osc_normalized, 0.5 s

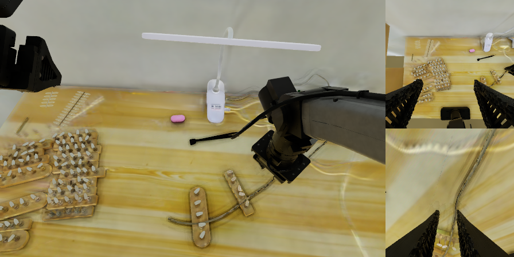R 291 -150 31, 6 -2 -100, -70 -72 -3, 34. L 279 268 323, 50 -2 -87, -3 -100 0, 94. Camera 43 -10 559, 56 9 -83, 9 -100 -4

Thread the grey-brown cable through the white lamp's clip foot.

[0.001, 0.001, -0.074, 0.001, 0.004, -0.005, 0.28, 0.000, 0.000, 0.000, 0.000, 0.000, 0.000, -1.00]
